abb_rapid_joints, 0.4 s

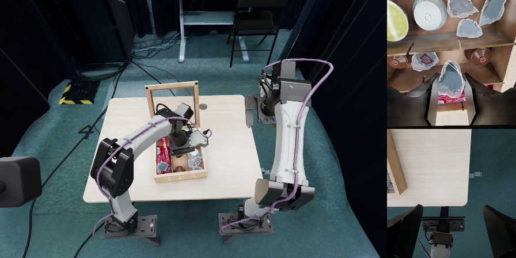R joints -11 87 110 -88 -4 -9, 277 -275 298, 43 -1 -90, -1 -100 1, 86. L joints -34 103 82 -61 13 54, 279 31 95, -2 -26 -96, -100 -1 3, 34. Camera -133 -29 884, 56 0 -83, -3 -100 -1
T_ROB_R: MoveAbsJ [-10.9,86.8,109.8,-87.6,-4.2,-9.2], vmax, fine, tool0;
T_ROB_R: g_MoveTo 86.2;
T_ROB_L: MoveAbsJ [-33.8,103.5,81.8,-61.0,13.3,54.5], vmax, fine, tool0;
T_ROB_L: g_MoveTo 33.5;

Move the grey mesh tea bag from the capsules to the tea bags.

T_ROB_R: g_MoveTo 86.9;
T_ROB_L: MoveAbsJ [-33.7,101.3,83.1,-63.6,13.5,54.6], vmax, fine, tool0;
T_ROB_L: g_MoveTo 31.0;
